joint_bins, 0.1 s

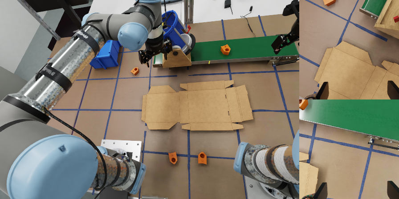R joints 71 -93 106 -108 -90 -32, 501 -409 253, 8 -7 -99, 23 -97 8, 88. L joints -106 -92 -96 -84 96 -44, 451 139 284, 0 10 -100, 47 -88 -9, 88. Camera -2 2 859, 40 24 -89, 9 -97 -22

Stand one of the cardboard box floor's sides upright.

128 128 128 128 128 128 255 120 125 125 134 130 109 255
